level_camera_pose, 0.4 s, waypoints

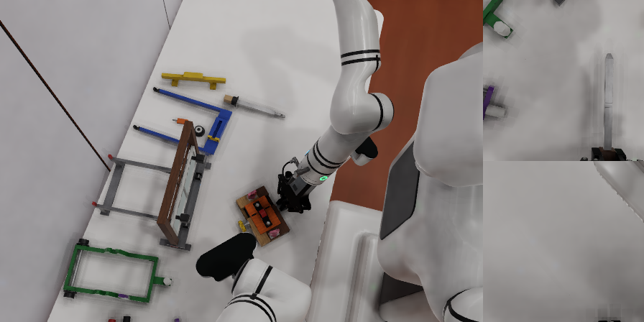R 87 933 277, -31 94 -16, 47 0 -88, 6. L 33 906 60, 1 100 -1, 86 0 50, 16. Camera 949, 0 93 37, 100 0 0
R522733319469594484547500412006 L508727265501600499586500550016

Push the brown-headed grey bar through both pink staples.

R522733319470594484547500412000 L521726269500600499588500548000
